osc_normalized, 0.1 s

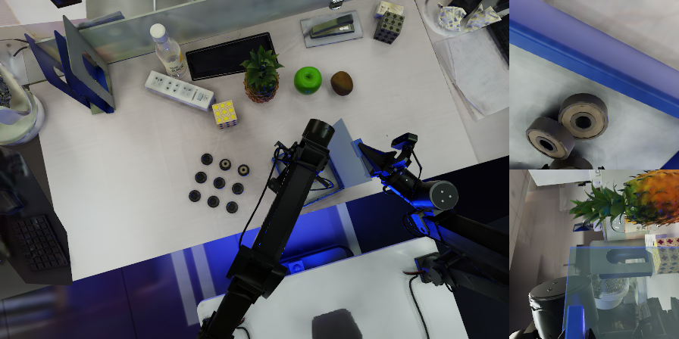R 348 -151 174, 82 57 5, -2 12 -99, 8. L 362 -31 26, 5 -8 -100, 84 54 0, 21. Camera 274 132 882, 13 -4 -99, -26 -96 1

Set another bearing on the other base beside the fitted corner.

[0.000, 0.000, 0.000, 0.000, 0.000, 0.000, 1.00, 0.003, 0.001, 0.105, -0.002, -0.005, 0.000, 0.75]
